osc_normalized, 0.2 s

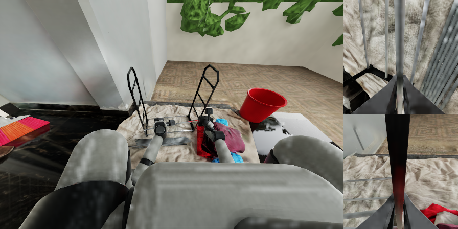R 590 -163 205, 93 18 -32, 14 -98 -12, 11. L 529 156 145, 47 8 -88, -85 -21 -48, 8. Base. Camera 62 61 759, 70 1 -71, 2 -100 1

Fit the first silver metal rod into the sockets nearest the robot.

[0.000, 0.000, 0.000, 0.000, 0.000, 0.000, 1.00, 0.010, -0.014, 0.012, -0.005, 0.001, -0.006, 1.00, 0.000, 0.000, 0.000]
